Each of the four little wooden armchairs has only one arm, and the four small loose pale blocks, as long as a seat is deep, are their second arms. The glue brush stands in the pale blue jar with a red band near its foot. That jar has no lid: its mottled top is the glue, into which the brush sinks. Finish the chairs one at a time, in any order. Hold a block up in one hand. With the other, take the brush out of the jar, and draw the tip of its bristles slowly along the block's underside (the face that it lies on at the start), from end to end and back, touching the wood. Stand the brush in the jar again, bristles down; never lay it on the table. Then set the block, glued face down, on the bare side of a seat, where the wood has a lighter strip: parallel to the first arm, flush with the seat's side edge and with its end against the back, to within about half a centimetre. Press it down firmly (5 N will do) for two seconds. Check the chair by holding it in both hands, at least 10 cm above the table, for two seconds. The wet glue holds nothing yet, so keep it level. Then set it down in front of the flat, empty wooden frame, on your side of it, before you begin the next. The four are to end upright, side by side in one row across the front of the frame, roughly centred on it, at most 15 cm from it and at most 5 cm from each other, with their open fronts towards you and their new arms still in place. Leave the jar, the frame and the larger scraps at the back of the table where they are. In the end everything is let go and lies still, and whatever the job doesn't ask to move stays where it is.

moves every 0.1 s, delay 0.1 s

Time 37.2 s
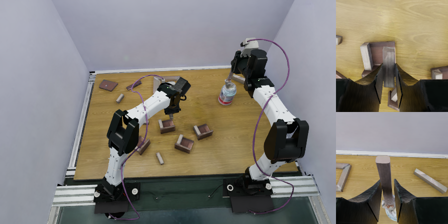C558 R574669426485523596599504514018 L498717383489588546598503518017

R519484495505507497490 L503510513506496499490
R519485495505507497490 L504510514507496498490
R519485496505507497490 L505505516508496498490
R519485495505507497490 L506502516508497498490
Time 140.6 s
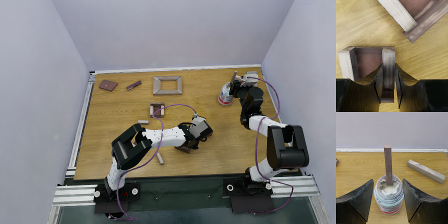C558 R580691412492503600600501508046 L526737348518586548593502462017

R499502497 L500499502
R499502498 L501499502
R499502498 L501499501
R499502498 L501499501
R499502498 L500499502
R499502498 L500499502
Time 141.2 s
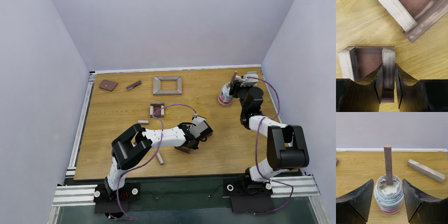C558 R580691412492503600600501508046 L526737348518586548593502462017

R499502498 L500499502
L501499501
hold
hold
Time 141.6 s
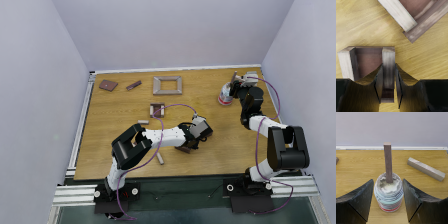C558 R580692412492505600600501508046 L526737348518586548593502462017

L500499502
L500499502
L500499502
hold
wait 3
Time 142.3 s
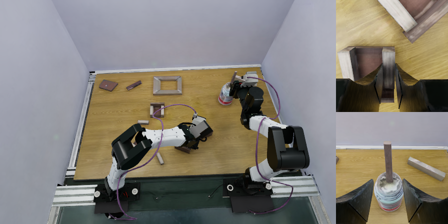C558 R580692412491505599600501509046 L526737348518586548593502462017

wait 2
L501500500
L501501500
L500503499499500501490
L499506499
L499509499
L498511499499500502490
L498511499
L498511499
L493515495497500505490
L488520492495500507490
L488520492495500506490
L485523490495500508490
L483525489494500509490
L480528487494500510490
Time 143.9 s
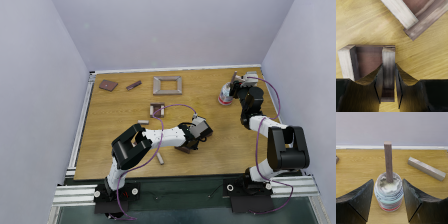C558 R580692412491505599600501509046 L525737347517587547592502462017

L481527488494500509490
L480528487494500509490
L478530486493500510490
L476532484492500511490
L475534483492500512490
L473535482491501513490
L472535482491501513490
L472535482491500513490
L472535482491500513490
L472535482491500513490
L472535482492501513490
L472535482491501513490
L472535482492500513490
L472535483491500513490
L472535482491500513490
L472535483491500513490
L472535482491500513490
L472535482492501513490
L472535482491501513490
L472535482491500513490
L472535483491500513490
L472535482491500513490
L472535482491500513490
L472535482492500513490
L472535482492501513490
L472535482492501513490
L472535483491500513490
L472535483491500513490
L472535483491500513490
L472535482491500513490
L472535482491500513490
L472535482491500513490
L472535482491501513490
L472535482491501513490
L472535482491500513490
L472535482491500513490
L472535482491500513490
L472535482491501513490
L472535482491501513490
L472535482491500513490
L472535482491500513490
L472535482491500513490
L479526487494500510490
L486517491496500507490
L493509495498500503490
L499501500499500500490
L499501499499500500524
L499502499499500500524
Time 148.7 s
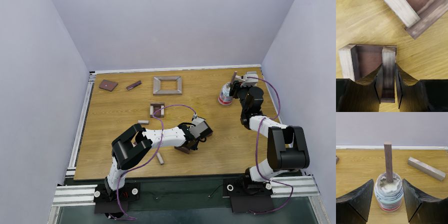C558 R580692412491505599600501509046 L525738347517587546592502462017

L499502499499500500523
L499502499
L499502499
L499502499
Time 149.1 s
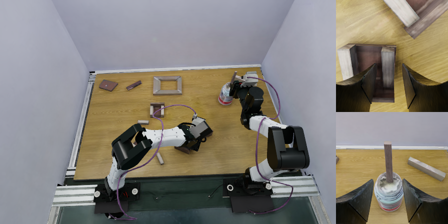C558 R580692412491505599600501509046 L525738347517587546592502462040

L499502500
L499490501500500501512
L500478502500500501512
L500464502499504502509
L499454503499508502500
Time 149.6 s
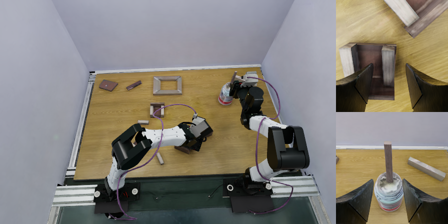C558 R580692412491505599600501509046 L525736347517588545592503461051

L495462500498516505500
L490476497497521508500
L486492494496525511500
L486501492495527512500
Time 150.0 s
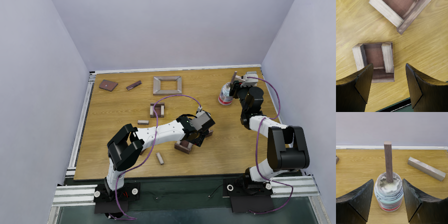C558 R580692412491505599600501509046 L526724347522588543586504449051

L488501493496529511500
L490499494496529510500
L492498495496529509500
L492498495496529509500
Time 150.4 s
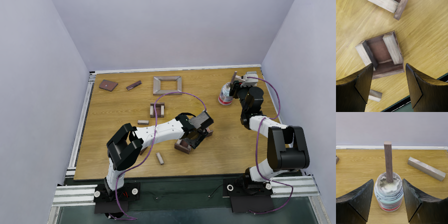C558 R580692412491505599600501509046 L523725345522591534572509431051

L492499495496530509500
L491502494496530509500
L491503493495530510500
L491504493495529510500
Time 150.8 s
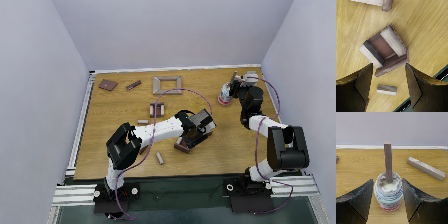C558 R580692412491505599600501509046 L521723344523594525547512413051

L491504494495529510500
L490508493494529511500
L489511493494530512500
L489513492493530512500
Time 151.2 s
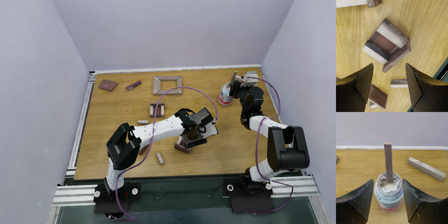C558 R580692412491505599600501509046 L520721342523596517521513403051

L488514492493530513500
L488513491493529513500
L489513491493529513500
L488514490493529513500
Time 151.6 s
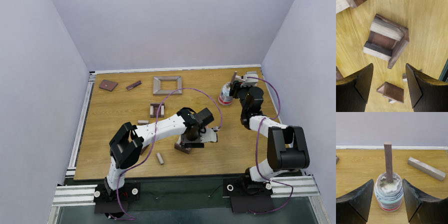C558 R580692412491505599600501509046 L517721341518598509494511401051

L488517489493529515500
L488521489494529516500
L491527490495522517500
L492530490497515516500
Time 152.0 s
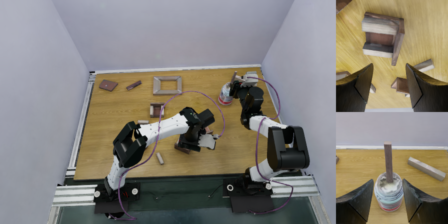C558 R580692412491505599600501509046 L515722341511599504472507404051

L493526492499509513500
L493523495500505511500
L493521497501503510500
L493522497500502511500
